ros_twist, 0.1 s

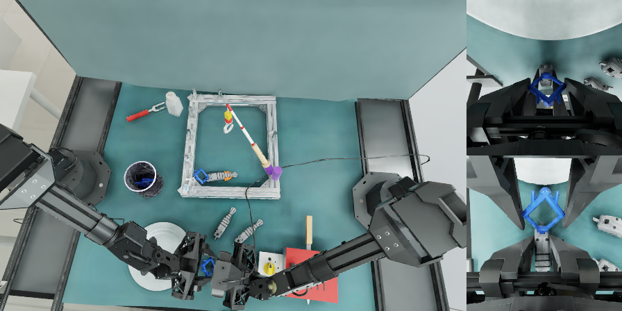R -211 8 16, 8 64 -76, 99 -11 1, 20. L -205 38 43, -6 -54 -84, 99 -10 0, 47. Camera -175 -21 802, 36 2 -93, 7 -100 1

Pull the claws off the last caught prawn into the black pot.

right_twist: {linear: {x: 0.003, y: 0.006, z: 0.006}, angular: {x: 0.00, y: 0.00, z: 0.00}}
right_gripper: {position: 0.005}
left_twist: {linear: {x: 0.011, y: 0.031, z: 0.038}, angular: {x: 0.06, y: -0.11, z: -0.02}}
left_gripper: {position: 0.036}
